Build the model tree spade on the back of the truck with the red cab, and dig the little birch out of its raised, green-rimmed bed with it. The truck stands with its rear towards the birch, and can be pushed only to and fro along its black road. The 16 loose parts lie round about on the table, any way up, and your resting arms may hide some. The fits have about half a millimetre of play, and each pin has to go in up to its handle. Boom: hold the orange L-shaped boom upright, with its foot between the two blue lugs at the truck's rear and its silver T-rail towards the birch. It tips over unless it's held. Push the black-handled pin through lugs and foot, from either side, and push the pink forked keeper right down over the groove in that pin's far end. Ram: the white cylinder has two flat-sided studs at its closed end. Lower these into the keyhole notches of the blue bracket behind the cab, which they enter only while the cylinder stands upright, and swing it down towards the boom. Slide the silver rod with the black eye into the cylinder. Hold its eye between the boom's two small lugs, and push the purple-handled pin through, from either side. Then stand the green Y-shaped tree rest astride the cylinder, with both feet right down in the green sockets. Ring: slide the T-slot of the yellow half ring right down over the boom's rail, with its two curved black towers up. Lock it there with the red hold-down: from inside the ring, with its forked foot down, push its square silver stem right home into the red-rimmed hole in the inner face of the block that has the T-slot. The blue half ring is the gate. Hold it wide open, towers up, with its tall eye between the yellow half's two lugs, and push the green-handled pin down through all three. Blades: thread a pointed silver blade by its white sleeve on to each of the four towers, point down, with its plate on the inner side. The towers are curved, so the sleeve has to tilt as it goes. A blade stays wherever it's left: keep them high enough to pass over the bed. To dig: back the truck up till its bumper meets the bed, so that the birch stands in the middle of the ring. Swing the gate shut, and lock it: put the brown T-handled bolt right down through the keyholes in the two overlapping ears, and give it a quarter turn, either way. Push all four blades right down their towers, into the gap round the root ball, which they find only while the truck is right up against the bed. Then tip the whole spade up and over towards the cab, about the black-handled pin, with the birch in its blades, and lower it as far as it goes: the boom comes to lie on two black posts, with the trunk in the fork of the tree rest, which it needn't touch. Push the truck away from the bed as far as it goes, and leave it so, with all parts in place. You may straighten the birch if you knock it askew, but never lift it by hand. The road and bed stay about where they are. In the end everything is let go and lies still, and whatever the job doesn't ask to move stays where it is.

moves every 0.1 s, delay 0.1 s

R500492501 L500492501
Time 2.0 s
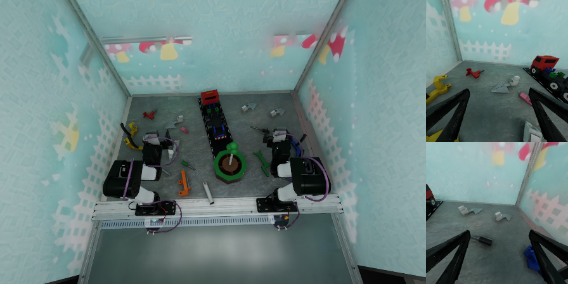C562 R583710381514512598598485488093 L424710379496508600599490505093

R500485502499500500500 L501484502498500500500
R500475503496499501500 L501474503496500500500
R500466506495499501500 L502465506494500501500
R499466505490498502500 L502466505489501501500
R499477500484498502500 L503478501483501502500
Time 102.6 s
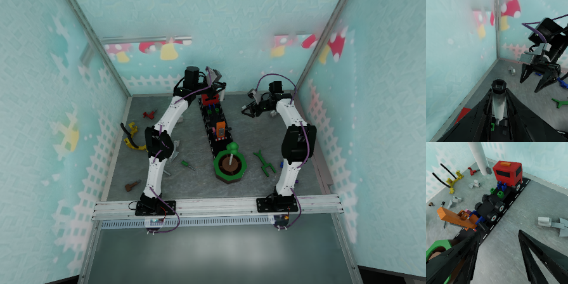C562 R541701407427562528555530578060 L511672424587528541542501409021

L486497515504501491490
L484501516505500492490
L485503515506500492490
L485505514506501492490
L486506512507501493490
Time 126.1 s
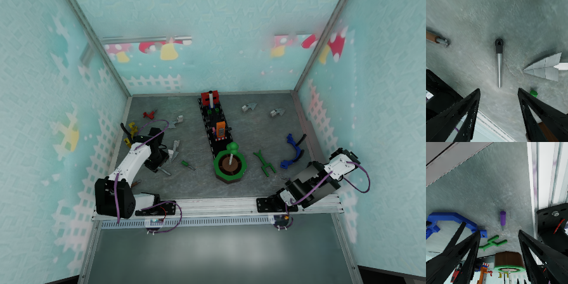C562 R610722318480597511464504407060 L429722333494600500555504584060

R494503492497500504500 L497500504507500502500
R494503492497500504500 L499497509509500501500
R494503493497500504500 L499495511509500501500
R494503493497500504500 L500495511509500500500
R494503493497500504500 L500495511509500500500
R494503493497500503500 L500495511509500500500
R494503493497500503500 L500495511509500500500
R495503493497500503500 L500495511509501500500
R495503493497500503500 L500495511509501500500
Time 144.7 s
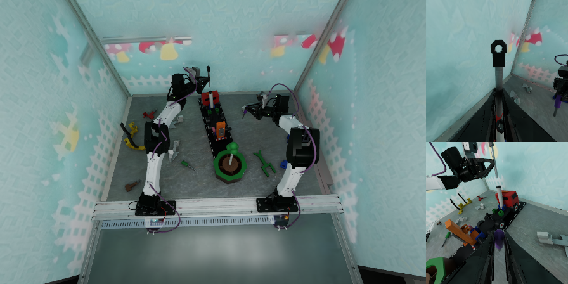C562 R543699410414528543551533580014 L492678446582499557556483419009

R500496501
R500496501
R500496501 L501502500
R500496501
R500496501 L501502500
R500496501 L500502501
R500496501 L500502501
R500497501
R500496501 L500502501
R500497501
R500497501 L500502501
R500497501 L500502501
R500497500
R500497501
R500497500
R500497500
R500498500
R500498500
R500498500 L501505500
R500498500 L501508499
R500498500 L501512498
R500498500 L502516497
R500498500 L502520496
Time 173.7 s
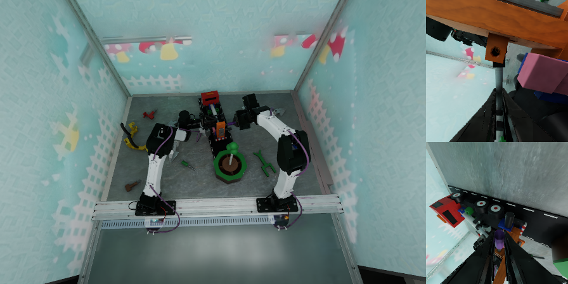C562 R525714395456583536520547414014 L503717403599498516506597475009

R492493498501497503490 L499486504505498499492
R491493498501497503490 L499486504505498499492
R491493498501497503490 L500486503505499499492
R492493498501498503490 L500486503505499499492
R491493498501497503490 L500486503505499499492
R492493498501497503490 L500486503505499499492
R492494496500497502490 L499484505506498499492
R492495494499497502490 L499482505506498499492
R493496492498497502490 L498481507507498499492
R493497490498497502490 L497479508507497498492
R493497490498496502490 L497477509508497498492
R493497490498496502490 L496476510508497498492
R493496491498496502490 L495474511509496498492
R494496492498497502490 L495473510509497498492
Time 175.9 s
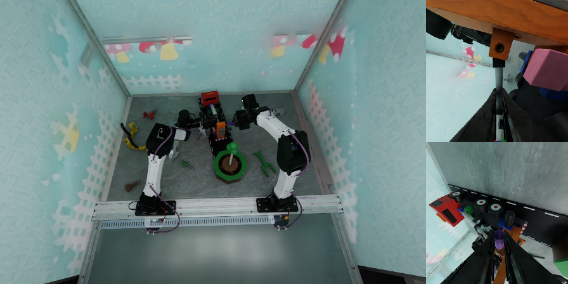C562 R525714394456582536520548414014 L503716404598499517506597476009

R497497492497497501490 L496477508507497497492
R497497492497497501490 L496477508507498497492
R497497492497497501490 L496477508507498497492
R497497492497497501490 L496477507507498497492
R497497491497497501490 L496477508507498497492
R497497492497497501490 L496477508507498497492
R497497492498497501490 L496477507507498497492
R496497493498497501490 L496477507507497497492
R496497493498497501490 L496478507507498497492
R497497492498497501490 L496478507507498497492
R497497492498497501490 L496477507507498497492
R497497492497497501490 L496477507507497497492
R497498492497497501490 L496477507507497497492
R497497492497497501490 L496478507507498497492
R497497492498497501490 L496478507507498497492
R497497493498497501490 L496478507507498497492
R497497493498497501490 L496478507507497497492
R495496494499497502490 L498483505506499498492
R493494496499497503490 L499488501504500499492
R492492497500497503490 L500493499502501499492
R490491499501498504490 L501497497501503500492
R487491498501498504490 L501499495501503500491
R483490498501498504490 L502501495500503500491
R480490497501498504490 L502500495
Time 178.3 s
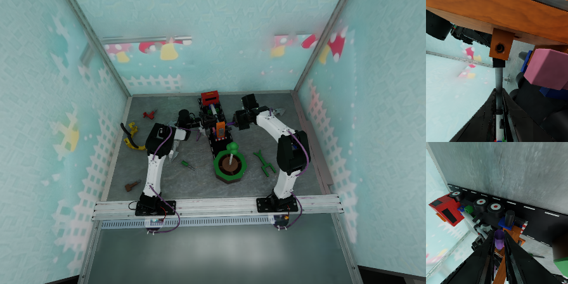C562 R524714394456582536520548414014 L503716404599499517505597476009

R478490497501497504490 L502500495
R482490498502497504490 L502500496
R484490499502498504490 L501500497
R483490499502498504490 L501500497
R481490499502498504490 L501500497
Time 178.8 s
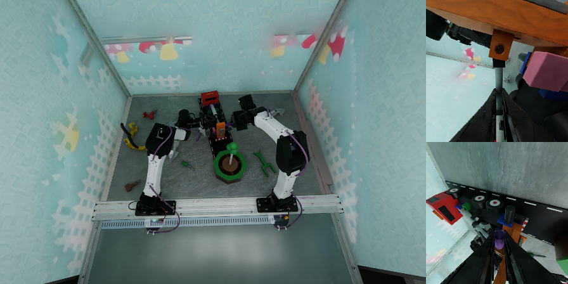C562 R521714393456582535520547414014 L503716404599499516505597476009

R481490499502498504490 L501500497
R482490499501498504490 L501500497
R485490500501498504490 L500500498
R487490501501498504490 L500500498
R488490501501497505490 L500500498
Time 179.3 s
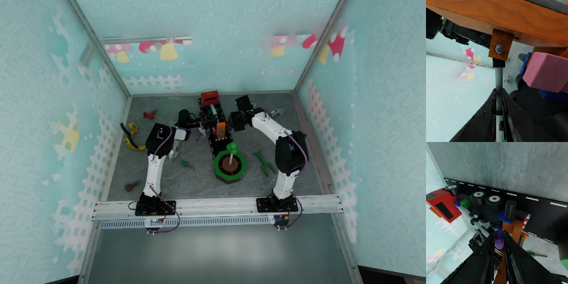C562 R518714392456582536520548414014 L503716404599499516505597476009

R489490502501497505490 L501500498
R489491502501497505490 L500500498
R489491502501497505490 L500500498
R489491502501497505490 L500500498
R489491502501497505490 L501500498
R489490502501497505490 L501500498
R489491502501497505490 L501500498
R489491502502497505490 L500500498
R489491502502497505490 L500500498
R489491502502497505490 L500500498
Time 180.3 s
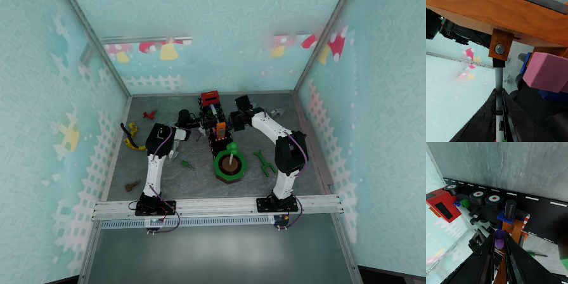C562 R518714392456583535520547414014 L503716404599499516505597476009

R490491502502498505490 L501500498
R490491502502498505490 L500500498
R490491502502498505490 L501500498
R490491502502498505490 L501500498
R490491502502497505490 L500500498
R490491502502498505490 L500500498
R490491502502498504490 L500500498
R490491502502498504490 L500500498
R490491502502498505490 L500500498
R490491502502498505490 L500500498
R490491502502498504490 L500500498
R490491502502498504490 L500500498
R495494503502499502490 L500500498500501500520
R501497504502501500490 L500500498500501500520
R504499505502502498490 L500501498500501500518
R508501506502503497490 L501503498
R509501506502504496490 L495504497
R510502506502504496490 L490502496
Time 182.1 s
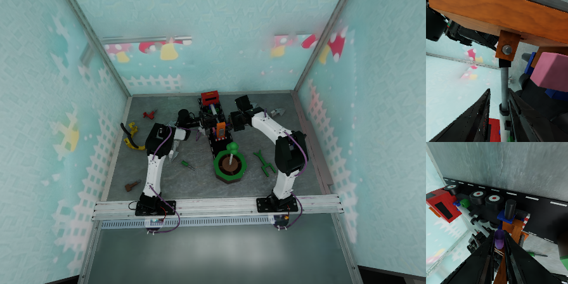C562 R518714392456583535520547414014 L503714404599497516506597479028

R510502506502504496526 L481498495
R510502506502504496526 L475495493498501502500
R510502506502504496523 L466487494496501502500
R517503510503506494500 L463485494493501502500
R520503512503507493500 L476499491490503502500
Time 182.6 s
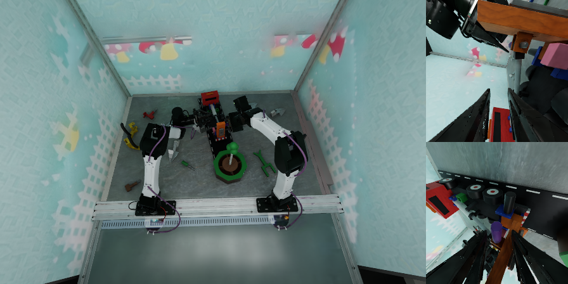C562 R515714390453582533522547414039 L495708405598496518507598481028

R522497509503507494500 L481510495481502503500
R524492506503507494500 L484517499472501503500
R528484503503506494500 L482520504465499503500
R532477500503506494500 L481516506463497502500
R538469497503505492500 L481515508462496501505
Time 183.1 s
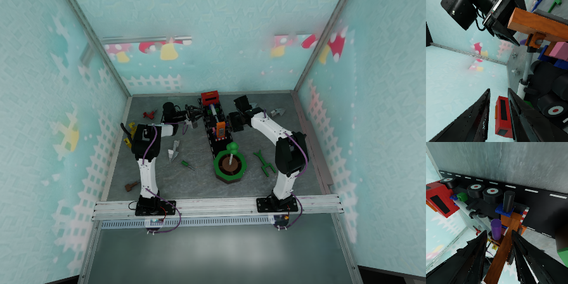C562 R516712389454582533521547414039 L484700407597499522508595469028

R541465495502502490500 L484515509462496501505
R542477492501496485500 L486516508462496501508
R543491490500490480500 L487517508462495501505
R542510487498486476500 L486517506462494500507
R542519486497483474500 L486518505462493500505
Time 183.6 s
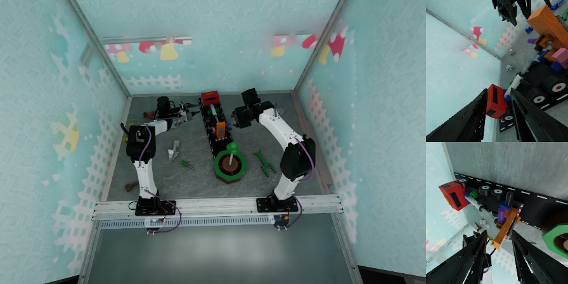C562 R522699387455583534526549417039 L477699411596506527511582443037

R542524488496482474500 L486518503462493500507
R542526490496481474500 L485517503463493500500
R542530491495480474506 L485516501463493500506
R542532491494479474506 L485516498463492500500
R541531490494478475506 L486517495463492499507
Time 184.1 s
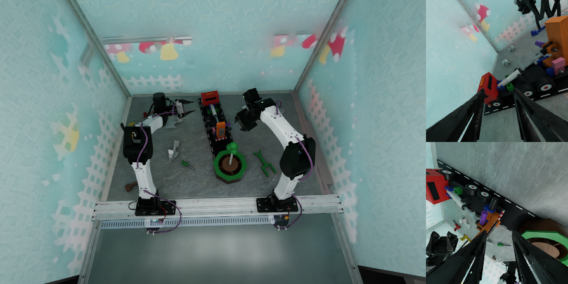C562 R529702381464591523554540426040 L471699414593515533519558421045

R541529490493477476500 L487517493463492499505
R541527489493477477505 L487516492463493499507
R541526489492477478500 L486515491463493499505
R541525487491476479505 L486514488464492499507
R541524487490476480500 L486514485464492498500
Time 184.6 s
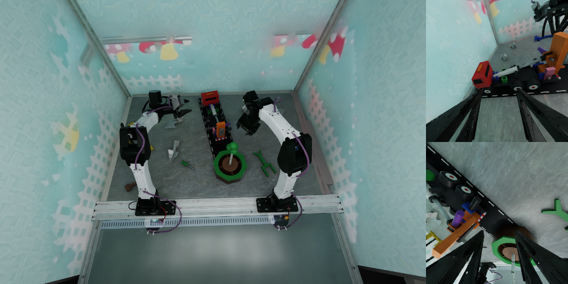C562 R536709377476596510579526444049 L465699415590525537529529409055

R541524486489475481500 L487513482464492498500
R541523485489475481500 L488511482464492498500
R540522484488474482505 L489511481466493498500
R540520483487474483505 L490511480468494498500
R540519483486474484505 L492511479471495498500
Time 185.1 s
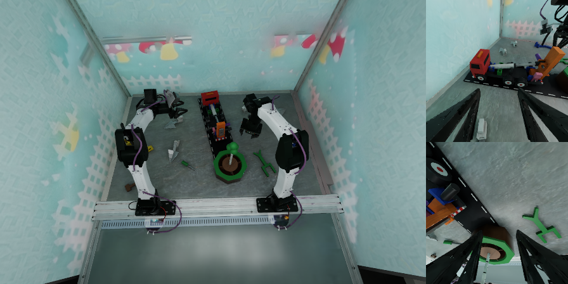C562 R542714372486599496594512468053 L458699412586535538541498409059

R541518482485474484500 L494511480474496498500
R541516481485474485500 L497510481478497499500
R540515479484473486500 L499509483482498499500
R540513478483473487500 L501508486486500499500
R541513477482473488500 L502508489490501499500
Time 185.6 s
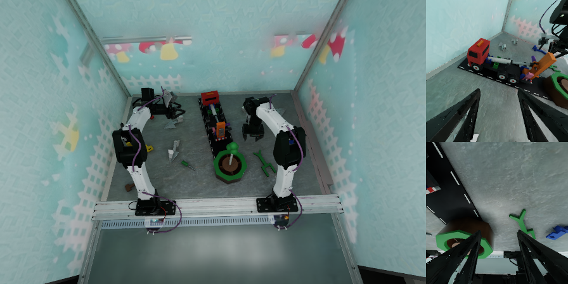C562 R548718367497598482600503500058 L455699409583543535548477415059

R541513476480474489500 L502508491492501499500
R540513475480475489500 L502509491493501499500
R539512474480477490500 L502509491493502499500
R537511474481480490500 L503509491494502499500
R534510476483485490500 L503509491494502499500
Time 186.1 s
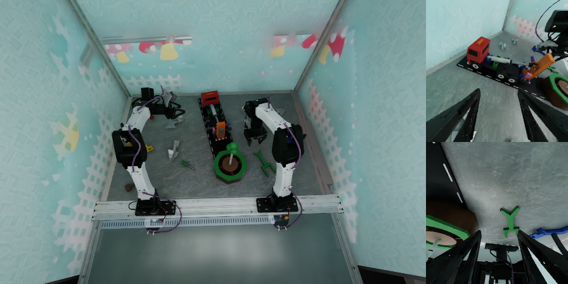C562 R554720362506595470596502527058 L455699408583543535549475416059

R533510476484488490500 L503508492494502499500
R531510477485491490500 L503509492494502499500
R531510477485492490500 L503508492494502499500
R530509479486493490500 L503508492494502499500
R529509479486494490500 L503508492494502499500
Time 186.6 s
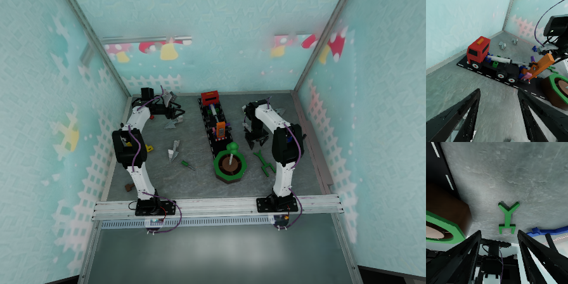C562 R556722359510593464593504537058 L455699408583544535549474417059

R529509479487495490500 L503508492494502499500
R528509479487496489500 L503508492494502499500
R528508481488497489500 L503508493495502499500
R526506484490497490500 L503506494496502499500
R526505485490497490500 L503505496498502499500
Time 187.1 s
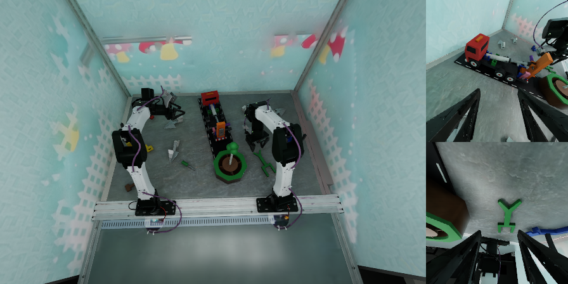C562 R558723356512591461592505540058 L455699407583545533549471418059

R525505485490497490500 L503504498
R525505486490498490500 L503504498
R525505486490498490500 L503504499
R525505486490498490500 L503504499
R525505486490498490500 L503504499
R525504486491498490500 L503504499
R525504486491498490500 L503504499
R523504487491498491500 L502504499
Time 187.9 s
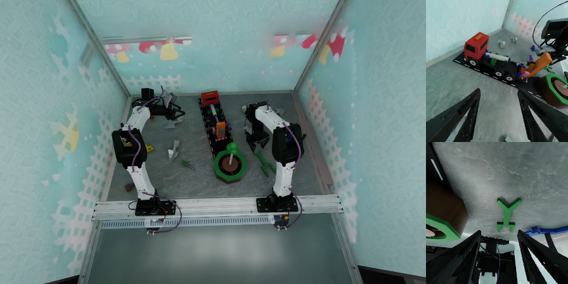C562 R559723356513590459592504540058 L455700406583545533549470418059

R519503489493497492500 L502504499
R517503490493497493500 L502504499
R517502490493497493500 L503503499
R517502491494498493500 L502503499
R517502491494498493500 L502504499
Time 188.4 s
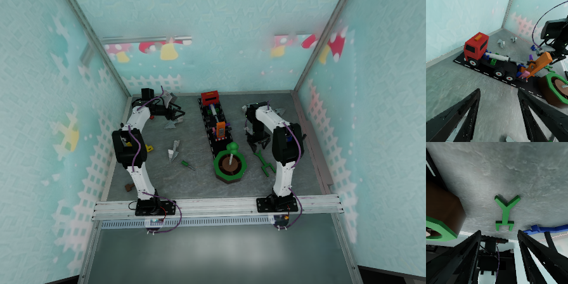C562 R560724355514590458592504540058 L455700406583545533548471418059

R517502491494498493500 L502503499
R517502491494498493500 L503503499
R517502491494498493500 L502503499
R517502491494498493500 L502503499
R515502492494498493500 L502503499
R510501494496498495500 L502503499
R505500496498499497500 L502503499
R503499498 L502503499
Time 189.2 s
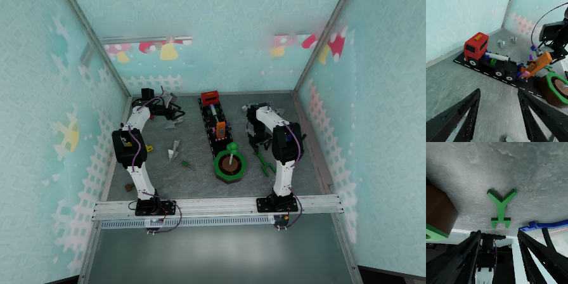C562 R563724353519587454591501541058 L455700406583545533548471418059

R502499498 L502503499
R501499499 L502503499
R501499499 L502503499
R503508496 L502503499
R505517493 L502503500
R507525492500500499484 L501503500
R506526497503500500484 L501504500
